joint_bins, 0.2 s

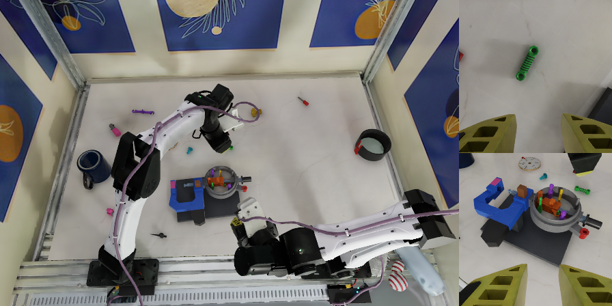R joints 99 65 43 -36 52 51, 97 -36 180, 74 43 -52, 51 -86 2, 22. L joints -35 127 110 -61 4 22, 388 20 86, 12 -18 -98, -84 -54 -1, 33. Camera -175 -7 977, 51 0 -86, -3 -100 -1

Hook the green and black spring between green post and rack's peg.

128 128 129 128 128 128 58 131 142 144 123 134 153 92
